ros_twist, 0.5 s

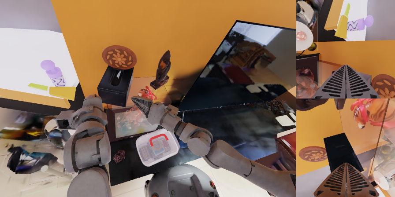R 559 406 423, 75 63 -21, -34 10 -93, 0. L 575 587 421, 86 11 -51, 50 8 86, 0. Camera 204 486 888, 59 -25 -77, -16 -97 19

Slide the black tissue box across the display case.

right_twist: {linear: {x: 0.009, y: 0.027, z: -0.002}, angular: {x: 0.00, y: 0.00, z: 0.00}}
right_gripper: {position: 0.000}
left_twist: {linear: {x: 0.010, y: -0.022, z: -0.005}, angular: {x: 0.00, y: 0.00, z: 0.00}}
left_gripper: {position: 0.000}
